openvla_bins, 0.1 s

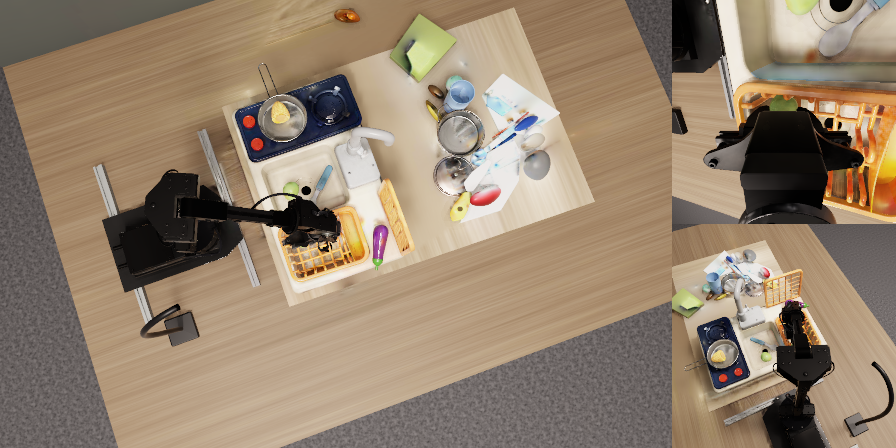R -67 33 1144, -32 19 93, 90 -23 36, 27. Camera 1243, 1 -12 -99

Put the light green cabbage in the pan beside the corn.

127 127 119 128 128 129 92
